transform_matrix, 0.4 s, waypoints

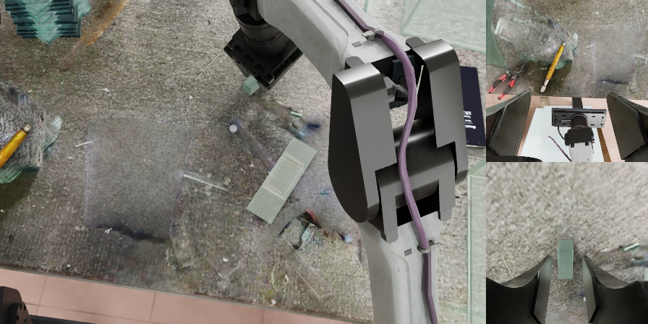R 417 -21 23, 26 -21 -94, -62 -78 1, 35. L 272 278 296, 43 1 -90, 1 -100 -1, 87. Camera 1 2 699, 38 -2 -93, 13 -99 8
right matrix: 0.738 -0.624 0.257 0.417 -0.586 -0.781 -0.215 -0.021 0.334 0.008 -0.942 0.023; gripper: 0.035
left matrix: 0.903 0.015 0.429 0.272 0.010 -1.000 0.013 0.278 0.429 -0.007 -0.903 0.296; gripper: 0.087

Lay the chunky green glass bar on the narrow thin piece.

right matrix: 0.739 -0.624 0.256 0.417 -0.586 -0.781 -0.215 -0.021 0.334 0.009 -0.943 0.020
left matrix: 0.903 0.015 0.429 0.272 0.011 -1.000 0.012 0.278 0.429 -0.006 -0.903 0.296
